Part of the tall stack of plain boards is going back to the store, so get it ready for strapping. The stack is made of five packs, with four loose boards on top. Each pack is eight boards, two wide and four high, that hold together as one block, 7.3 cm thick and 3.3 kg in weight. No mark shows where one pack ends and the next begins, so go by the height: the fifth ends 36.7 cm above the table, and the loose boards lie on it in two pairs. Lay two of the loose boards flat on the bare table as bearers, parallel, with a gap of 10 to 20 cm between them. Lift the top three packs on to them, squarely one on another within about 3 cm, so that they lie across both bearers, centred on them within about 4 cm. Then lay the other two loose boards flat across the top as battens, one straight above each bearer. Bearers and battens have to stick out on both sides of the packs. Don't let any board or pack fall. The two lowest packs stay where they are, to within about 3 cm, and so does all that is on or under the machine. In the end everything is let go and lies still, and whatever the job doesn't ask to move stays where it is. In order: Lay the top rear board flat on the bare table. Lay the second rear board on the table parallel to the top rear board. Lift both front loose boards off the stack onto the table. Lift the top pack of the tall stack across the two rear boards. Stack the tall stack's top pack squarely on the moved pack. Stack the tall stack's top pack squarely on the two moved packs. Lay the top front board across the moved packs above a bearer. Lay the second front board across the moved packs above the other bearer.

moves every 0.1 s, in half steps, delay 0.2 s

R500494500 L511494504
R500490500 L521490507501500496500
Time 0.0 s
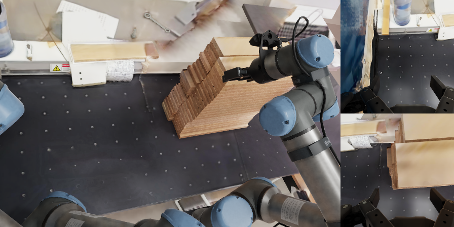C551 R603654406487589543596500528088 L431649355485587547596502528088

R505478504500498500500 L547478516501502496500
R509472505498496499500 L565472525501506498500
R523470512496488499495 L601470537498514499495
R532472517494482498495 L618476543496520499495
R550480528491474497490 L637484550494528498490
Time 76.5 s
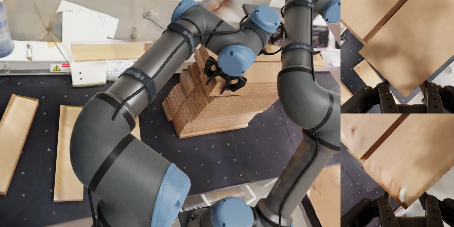C551 R666667471495599489412500547051 L594668406506599511589500454051

R491496497 L508486503
R491496497 L508486503
R491496497 L508484503
R491496497 L508484503
R491498497 L507486505
R491498497 L508486503
R492498497 L508486503
R491496497 L508486503
R491496497 L508486503
R487492495 L502482501
R482490492 L496478499
R474488489 L491478495
R473488486 L487480494
R470490488 L487482494
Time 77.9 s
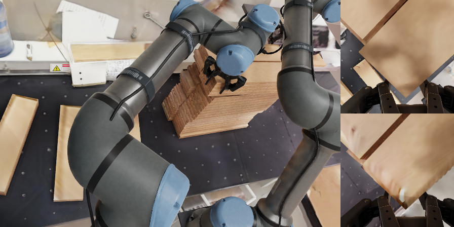C551 R665666471495599489411501547051 L593667405506599511589500454051

R474490489 L489480494
R476492490 L491482495
R478492490 L493482495
R479492493 L495484496
R481492493 L496484499
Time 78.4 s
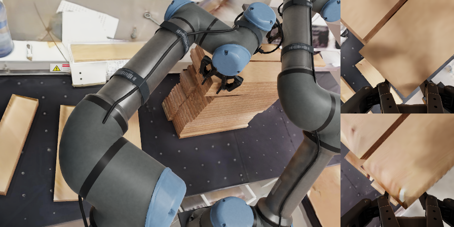C551 R661665469495599488411501546051 L589666403506599511589500454051

R482494492 L497484497
R482494492 L496484499
R484494492 L498484499
R483494494 L498486499
R485494495 L500486500
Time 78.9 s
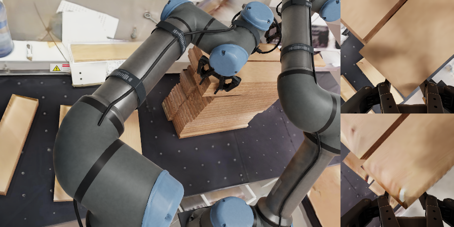C551 R658665468495599488411501546051 L587665402506599511589500454051

R485494495 L500486500
R487494494 L502484501
R487494494 L500486500
R487494495 L500486500
R487494495 L500486500
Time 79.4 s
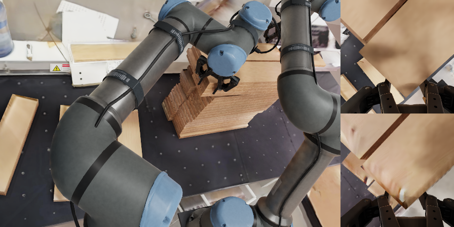C551 R657664467495599489411501547051 L586665401506599511589500454051

R487494494 L502486501
R487496494 L502486501
R486496493 L500488500
R487494495 L500486500
R487494495 L501486498
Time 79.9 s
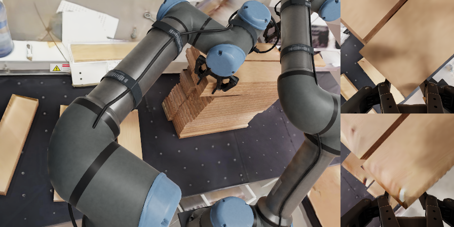C551 R656664467494599489411500547051 L584665401506599511589500454051

R489494496 L503486499
R489496496 L502488501
R491496497 L503486503
R500500500 L500500500500500500500
R500500500 L500500500
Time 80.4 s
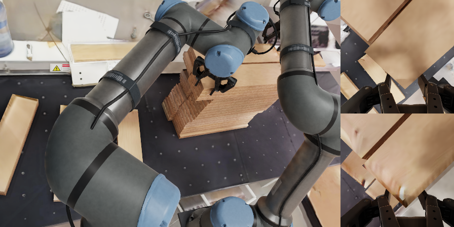C551 R655664466494599488411500546050 L583667399505599510589500454050

R505506504 L500500500
R503506503 L497506497
R504504501
L498498499
L500496500
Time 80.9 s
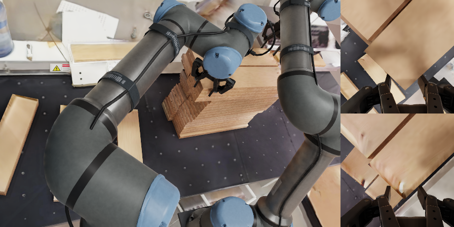C551 R655664466494599488411500546050 L582667399505599510589500454050

hold
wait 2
R504510506 L496494492
R507516511499502497500 L492490487503502499500
R507514511 L491492489
R502508505 L496496494
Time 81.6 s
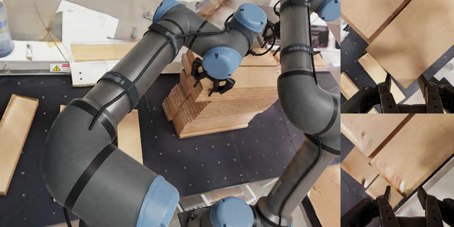C551 R656665467494599488411500546050 L582666398506599511589500454050

hold
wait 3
R496500499502498501500 L503502503
R495498496 L504504506503500499500
R493498491 L507504511
R493496489 L506504513
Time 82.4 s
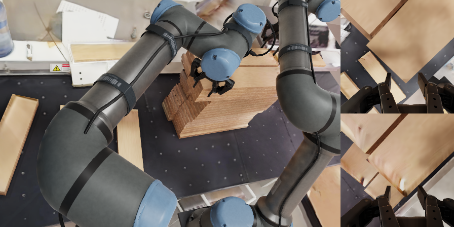C551 R656667468495599488411501546050 L582666398506599512588500453050

R498498487499502502500 L505500510500502500500
R503496486499504502500 L499502508500504500500
R512498479499510502500 L495502507500510500500
R519498470500512500500 L491502507500512500500
R524498462500516500500 L489502509499516502500
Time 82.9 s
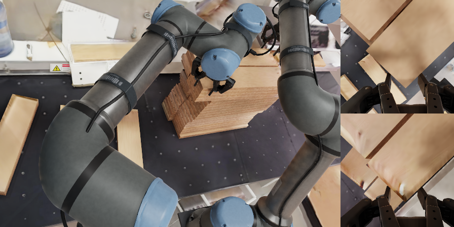C551 R655666465494599488412500548050 L582666400507599513587500451050

R525498458500518500500 L486502510500516500500
R526498454500520500500 L485500512500518500500
R524498455500520500500 L485502512500518500500
R525498453500520500500 L487500512500520500500
R523498453500520500500 L489500513500520500500
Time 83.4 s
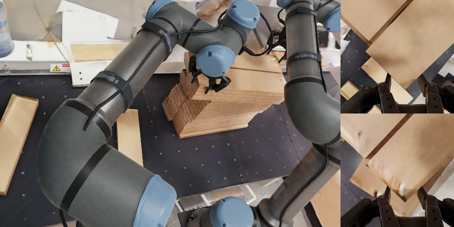C551 R661666456492599489420500559050 L579666402509599511580500440050

R521498457500518500500 L491500514500518500500
R518498462500516500500 L492500512500514500500
R514498473500512500500 L495502509500510500500
R510498478500508500500 L495502507500508500500
R506498489 L498502506
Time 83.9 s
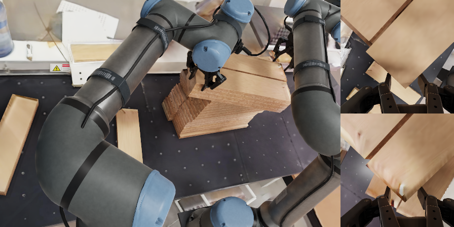C551 R665666448491599490428500570050 L577666404510599510572500430050

R503498492 L499502504
hold
hold
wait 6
R508494507 L495506496500500500536
R514490513 L488510492499500502536
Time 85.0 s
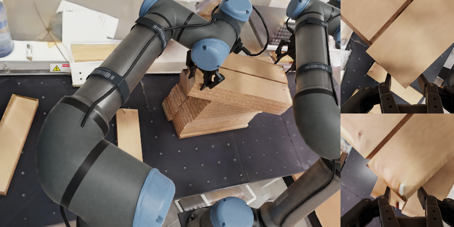C551 R665666446491599491429500571050 L577666404510599510570500429050

R519476513499504502500 L482494492501504498536
R517468506496508505500 L480470495503510497524
R514464484492518512460 L484462516510522489512
R511472468487526514460 L490470530513532486500
R511484449485534520460 L489480549516542478500
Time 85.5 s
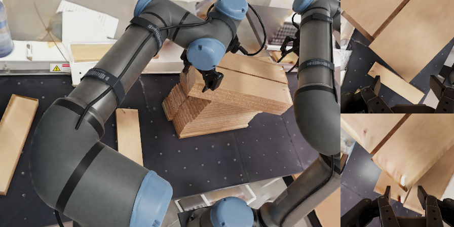C551 R669660447487599489433500574050 L574664404513599511566500425086

R511492444483538524467 L490488554515548476500
R512502441484540526482 L487496555514550473500
R511506444484540526492 L489500551514550473500
R512512447486538527500 L487506549510548472500
R512510447488538528500 L489512549508548471500
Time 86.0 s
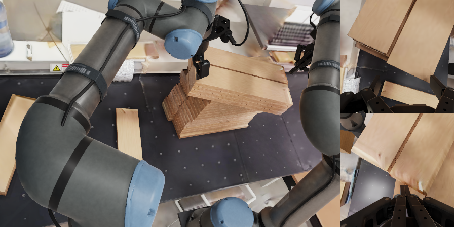C551 R671659434466593484457500590001 L572661416536592514536500407086

R509516448492536529500 L491516545504546472500
R507522449493536527498 L491520544503546473500
R504532459496532524498 L496528537502540477500
R499536466497528520498 L500536532501534479500
R497536478499518515498 L506536519499522485500
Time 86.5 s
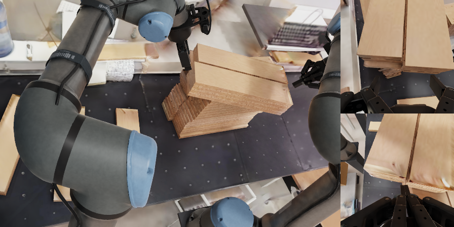C551 R673663423443582490484500599001 L569665426557582500500500400086

R494532485499512508498 L506532513499514491500
R498518495 L505518504499506497500
R498508499 L502508501
hold
hold
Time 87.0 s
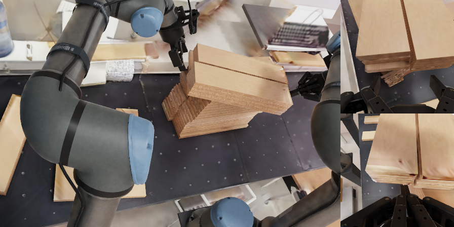C551 R672669419437578496493500600001 L570671429562578493490500401086

hold
R499508502 L503508499
R499518502 L503516497
R497540501 L507538498
R496552501 L510552497
R494564500 L511562498
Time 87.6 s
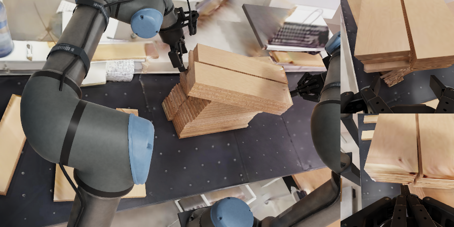C551 R672671420437578496493500600001 L570673429562578493490500401086

R494566500 L511566498
R494560500 L511562499
R494554500 L511556499
R481536500 L522536499501500498500
R468524500499500502498 L532522498
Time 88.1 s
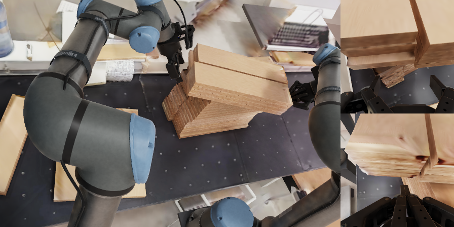C551 R671685420437578496493500600001 L573687429562578493490500401086

R464508500 L536508500
R468502500 L530504500
R481496500 L519496500
R489494501 L511492499
R497492501 L504490499
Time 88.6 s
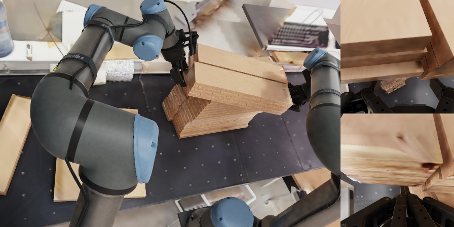C551 R665687419437577496493500600001 L579690429563577494490500401086

R497492503 L505490498
R497490501 L505488498
R497490501 L507486498
R496486501 L507482498
R495484502 L507478498
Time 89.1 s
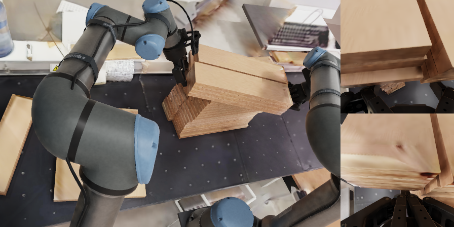C551 R665686419437577495493500600001 L579688429563578493490500401086

R495478502 L507474498
R495474502 L507468498
R495472502 L507466498
R495472502 L508464496
R495478502 L507468498
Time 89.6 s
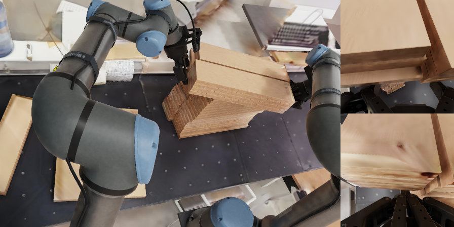C551 R665683419437577495493500600001 L579685429562578493490499401086

R495480502 L508472496
R495488502 L508480496
R495490502 L508484496
R495494502 L507486498
R495494502 L507486498
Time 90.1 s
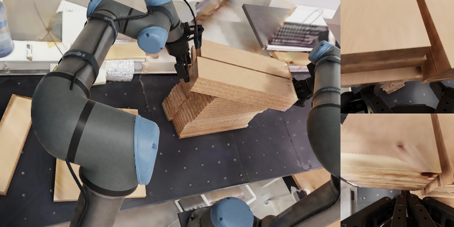C551 R665680420437577495493501600001 L579683429562578493490499401086

R495494502 L507486498
R495494502 L508488496
R495494502 L508488496
R495494502 L508488496
R489492501 L504484495
R484488499 L498480493
R473486493 L489478488
R467486491 L482478483
R463486489 L479478482
R463484491 L479478482
R463484489501498503498 L479480482
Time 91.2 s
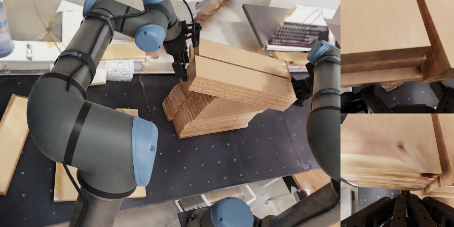C551 R661678418437578495493501600001 L575681427562578493490499400086

R463484489 L479480482
R472488495 L488480485
R472492495 L488482485
R471492492 L486484485503500497500
R462492487 L479486480
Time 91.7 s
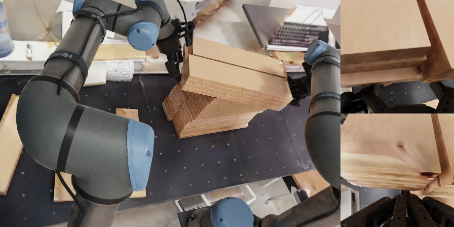C551 R655677416437578495493500600001 L570679424562578493490499401086

R464490488 L479484480
R463492489 L479484482
R463492489502498501498 L479484480
R463492489 L479486480
R464492488 L479486480501498498500
